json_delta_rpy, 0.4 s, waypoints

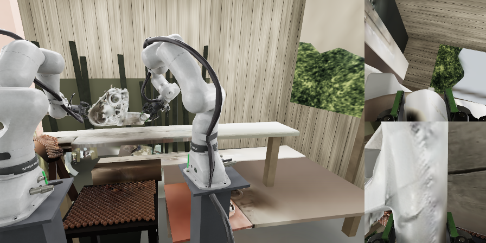R 651 -127 120, 14 73 -67, -42 -56 -71, 58. L 798 246 157, 55 -80 -24, 28 -10 96, 51. Camera -705 -59 453, 93 -25 -26, -26 -97 0

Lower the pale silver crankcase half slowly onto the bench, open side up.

{"right": {"position": {"x": -35.4, "y": -3.6, "z": 22.4}, "rotation": {"roll": 1.9, "pitch": 9.3, "yaw": -0.5}, "grip": 0.19}, "left": {"position": {"x": -23.0, "y": -9.3, "z": 11.3}, "rotation": {"roll": 4.3, "pitch": 8.5, "yaw": 0.2}, "grip": 0.13}}
